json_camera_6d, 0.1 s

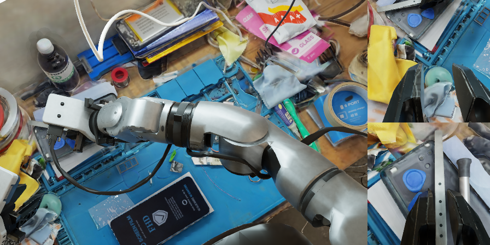R -207 12 701, -70 10 71, 15 -95 28, 15. L -242 112 604, 27 -31 91, 92 38 -14, 29. Camera 697, 0 -31 -95
{"right": {"position": [-0.207, 0.012, 0.701], "rotation": [-0.696, -0.304, -0.650, 0.153, -0.948, 0.280], "gripper": 0.015}, "left": {"position": [-0.242, 0.112, 0.604], "rotation": [0.301, -0.873, -0.385, 0.915, 0.378, -0.141], "gripper": 0.029}}

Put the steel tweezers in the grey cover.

{"right": {"position": [-0.208, 0.008, 0.699], "rotation": [-0.695, -0.290, -0.658, 0.153, -0.954, 0.259], "gripper": 0.015}, "left": {"position": [-0.242, 0.112, 0.604], "rotation": [0.301, -0.872, -0.385, 0.915, 0.378, -0.142], "gripper": 0.029}}
